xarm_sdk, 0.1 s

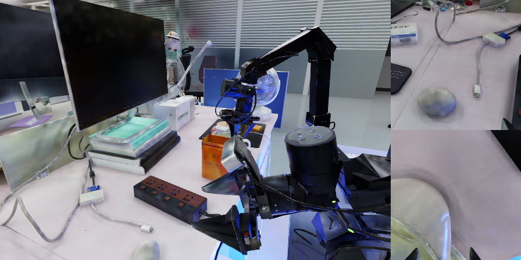R 280 -121 62, 9 12 -99, -62 -77 -15, 35. L 220 356 131, 93 22 -31, 23 -97 0, 86. Camera 109 639 377, 39 -85 -35, -91 -41 0
right.set_servo_cartesian([280.4, -121.3, 62.4, -171.1, 0.4, -38.5])
right.set_gripper_position(342)
left.set_servo_cartesian([219.5, 356.4, 130.9, -179.7, -72.0, 12.8])
left.set_gripper_position(833)

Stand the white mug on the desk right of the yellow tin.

right.set_servo_cartesian([280.4, -122.5, 63.4, -171.4, 0.1, -38.5])
right.set_gripper_position(346)
left.set_servo_cartesian([219.3, 356.3, 130.8, -179.6, -72.0, 12.8])
left.set_gripper_position(847)
